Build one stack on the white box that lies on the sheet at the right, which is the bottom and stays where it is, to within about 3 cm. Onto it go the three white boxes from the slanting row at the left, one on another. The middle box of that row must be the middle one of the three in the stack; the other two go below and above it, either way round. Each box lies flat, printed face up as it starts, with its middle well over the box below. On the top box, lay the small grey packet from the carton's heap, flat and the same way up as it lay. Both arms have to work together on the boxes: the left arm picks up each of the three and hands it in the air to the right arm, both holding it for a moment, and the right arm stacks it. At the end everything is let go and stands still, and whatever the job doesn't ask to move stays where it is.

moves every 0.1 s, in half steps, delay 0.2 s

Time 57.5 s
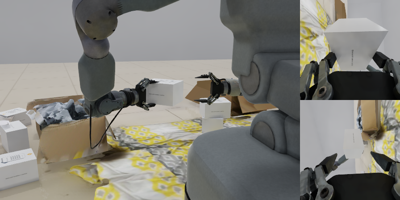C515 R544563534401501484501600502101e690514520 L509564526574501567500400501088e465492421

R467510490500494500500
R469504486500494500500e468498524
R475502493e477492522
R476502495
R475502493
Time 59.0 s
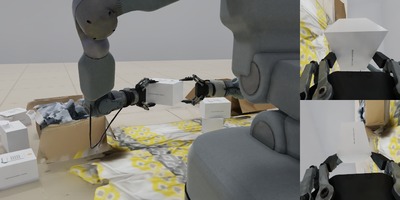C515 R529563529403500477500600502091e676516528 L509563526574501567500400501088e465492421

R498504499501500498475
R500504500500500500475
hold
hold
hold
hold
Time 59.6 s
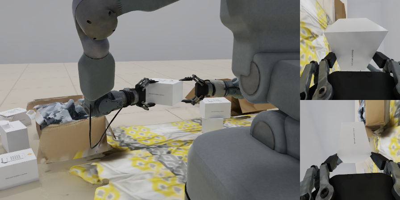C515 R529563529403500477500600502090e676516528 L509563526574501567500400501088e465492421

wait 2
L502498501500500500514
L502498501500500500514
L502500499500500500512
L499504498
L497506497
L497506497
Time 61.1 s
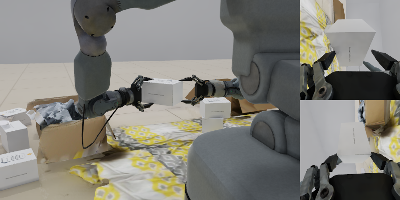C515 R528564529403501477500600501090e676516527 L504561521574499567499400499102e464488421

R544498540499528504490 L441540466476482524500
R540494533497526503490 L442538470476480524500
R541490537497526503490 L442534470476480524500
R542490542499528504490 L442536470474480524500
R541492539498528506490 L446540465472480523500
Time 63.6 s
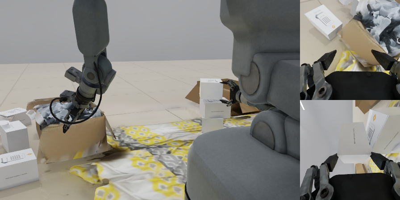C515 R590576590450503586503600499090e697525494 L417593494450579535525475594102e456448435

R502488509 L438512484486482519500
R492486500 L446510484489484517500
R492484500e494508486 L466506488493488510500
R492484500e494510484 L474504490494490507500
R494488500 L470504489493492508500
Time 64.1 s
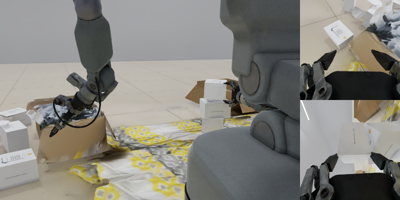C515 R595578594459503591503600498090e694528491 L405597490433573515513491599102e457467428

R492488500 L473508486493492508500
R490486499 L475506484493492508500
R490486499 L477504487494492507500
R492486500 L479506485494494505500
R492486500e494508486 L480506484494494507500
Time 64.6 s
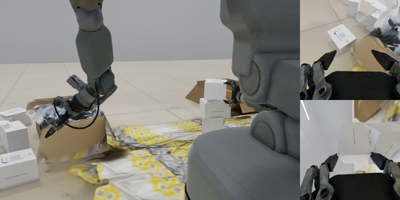C515 R595578594459503591503600498090e694529489 L400598490428569508508496600102e458475427

R492486500e492510483 L480506482492492506500
R492488500 L488506486495494503500
R492486500 L491500489
R490486499 L495502488
R492488500 L495502490
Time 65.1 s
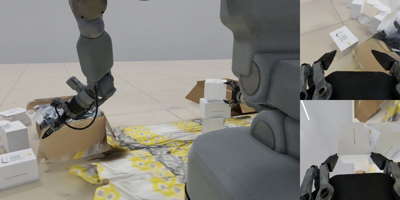C515 R595578594459503591503600498090e693530487 L397598489426567504504499600102e459479427

R492486500 L495502488
R492486500 L495502488
R492486500 L495502488
R492486500 L495502488
R492486500 L495502488
R492490498 L498502491
R494492498 L500502494
R498496499 L499500498
hold
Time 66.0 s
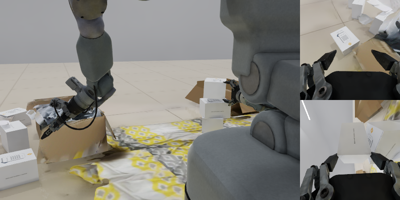C515 R595577594458502591502600499090e693530487 L396599488426567503503499600102e459480427

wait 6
R502512499 L483510487498498506460
R505524497500496500490 L468522474499494510460
R505532497 L463530464499492510460
R506530500 L458524465499492510460
R500524500 L456522466501492511460
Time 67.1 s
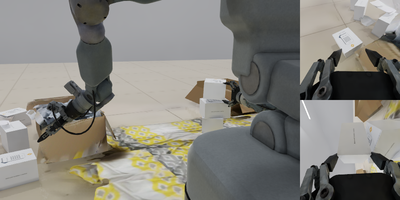C515 R595579594457501590502600499090e692530487 L392601484423563500501500600066e461484427

R500520500e484512489 L457524468500492513460
R500516500e489510488 L458526465498492512468e525556495
R504514501 L460526467499492510482e526556495
R504512501500502500514 L459524463501490511500
R501510498500500500512 L458524467501490511500
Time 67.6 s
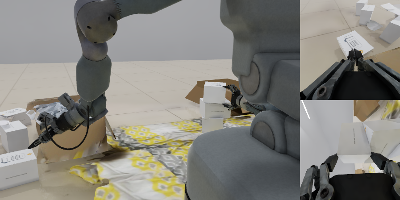C515 R595583594457501590502600500090e690532485 L382608476417555495495501600002e465496427

R502510499498500499510 L471526479500494508500
R504514499 L481526488501496504500
R504512499 L492524493
R504512499 L497518497e518528501
R510512486 L502516501e519526499
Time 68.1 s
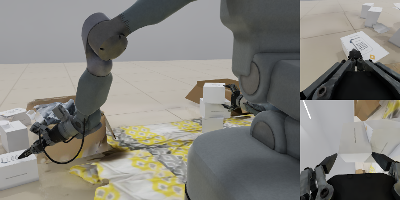C515 R594582594457500590501600501101e689533485 L376615470414550491489500599000e470506429

R516512474 L507518496
R526514456 L508520494
R532512443 L512524493
R528510435496498499500 L516520488
R522508433496494499500e531484453 L522518483
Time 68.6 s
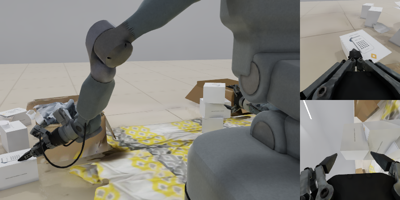C515 R598582588457499590501600501101e693531482 L375617471413548491489499599000e473511429

R492496443496484499500e531480472 L525516478
R470488454496474499500 L528516477e511506476
R454474465499470498500 L528518477e514508475
R448476472497468497500 L528518477
R443474473496468499500 L528520477
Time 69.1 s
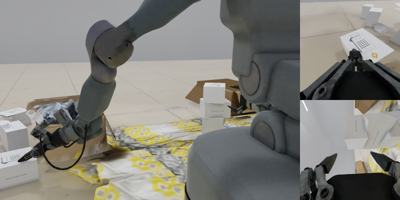C515 R596579574444500583501600501101e701526477 L377617468412548492490499599000e474511426

R447476474498468499500 L528520477
R446476471499468498500 L526520476
R447478476499468498500e506488521 L525520478e516510480
R445476473499468498500e502492521 L525522478e519514479
R450476479499470498500 L526522476
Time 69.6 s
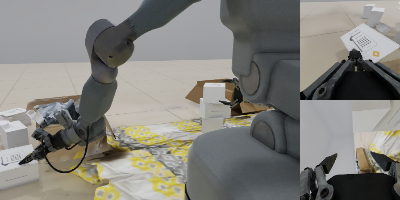C515 R581571566422500562501600501101e705520485 L379617464412548492490499599000e475510422

R450474479499468498500 L525524478
R449476476499468498500 L525524480
R449476476499470498500 L522524483
R447478474499470498500 L522524483e522518483
R445476473499468498500 L519526485e526522483
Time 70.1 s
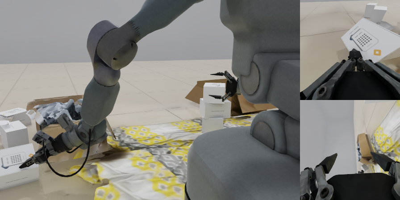C515 R567562560407500537500600501101e704518493 L382619460413548491489499599000e477511419

R447478476499468498500 L520528481
R447478480501468498500e468508538 L516526488
R448480478501468496500e464506544 L511520493
R449478483501470496500 L508516494
R449478481499470498500 L507514492e521518492
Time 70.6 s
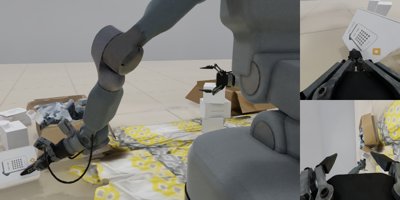C515 R552553552400500507500600501101e698519504 L385623455414549490489500599000e481514416

R470494489499484498500 L507514492e524520490
R493508502e495476536 L505514489
R503516503e505470533 L501510490
R504512501 L502508492
R502512501 L504506493
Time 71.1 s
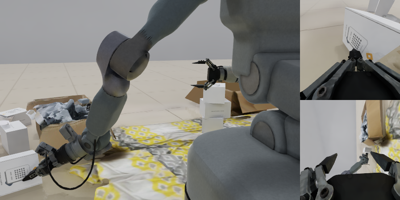C515 R544548548400500491499600502101e692518514 L387627453414550491489500599000e485518415

R501512502 L505504491e517512491
R501510502e501478523 L508502486e520510483
R503510503e502474528 L510500480
R504512501 L511490483
R503512503 L513484483
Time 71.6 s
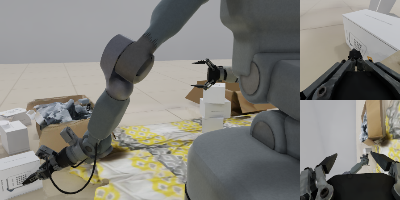C515 R544548548400500491499600502101e692514517 L388628450414550491489500599000e488519413

R503510503 L507458490501498498500
R503510503e499482516 L503436497503494497500e492458456
R503510503e500480521 L500430506505496497500e496462457
R503512503 L502434515507488490500
R503510503 L498432522507480483500
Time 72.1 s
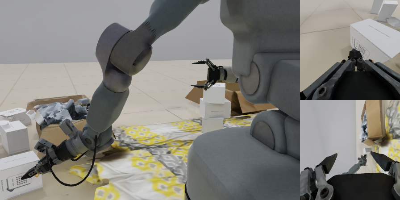C515 R544548548400500491500600502101e692512520 L390619446415551488486500599000e486512405

R503510503 L490440533507486490500
R503510505 L492466541508482488540
R503510503e499484516 L498488543508474481540
R503510503e498480520 L482482561509476484540
R503512503 L483488551508478486540
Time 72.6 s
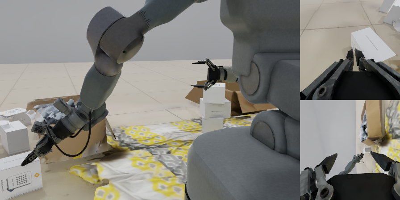C515 R544548548400500491500600502101e692510522 L391609449426563476469500595017e481506404

R503510503 L489494538505482489540
R503510503 L491496522504490495540
R503510505 L495498517504492495533
R503510505e498488512 L498500514502490492520
R503510503e498486514 L496498522504490495508
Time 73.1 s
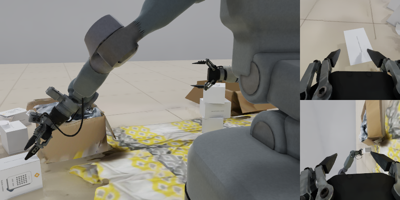C515 R544549548400500491500600502101e692508524 L388606459437571469455499589087e478509415

R503512503 L495498517504492495500
R503512503 L497500516502492494500
R503510505 L498500514502492494500
R505508506 L497498518504492495500
R505508506 L497500510
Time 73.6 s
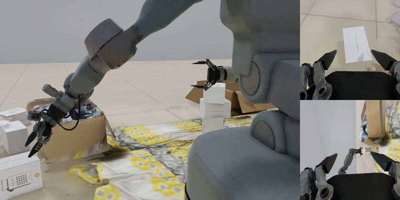C515 R544549548400500490500600502101e692506526 L387606463443575466448500585101e477511421

R503508503e500490508 L499502504
R501508502e497492510 L502504501
R502508501 L504502501
R501506502
R501506502
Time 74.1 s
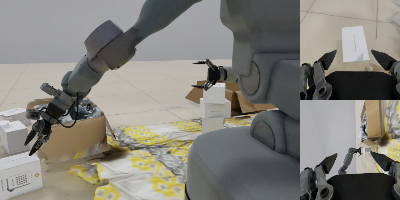C515 R544549548400500491500600502101e692505527 L386606464445576465445500584101e476512423

R501506502
R501506502
R501506502
R501506502
R501504502
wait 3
L485518495500490500500
L472538490500480500500
L468544482500486500500
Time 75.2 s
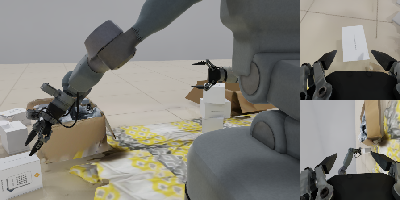C515 R544550549400501491501600501101e692505527 L386607464446576464445500583101e476512424

L471540479498494499500
L474536474
L476536476
L481528480
L486520483
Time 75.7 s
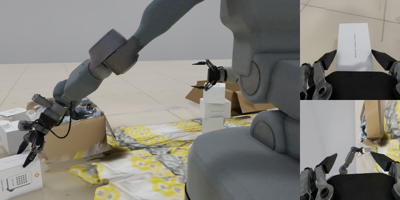C515 R544550549400501491501600501101e692505527 L380617461449577461439500579101e477517435

L492508491500500500463
L497502495500500500463
L499500498500500500473
L499500498500500500478
L501500498500500500478
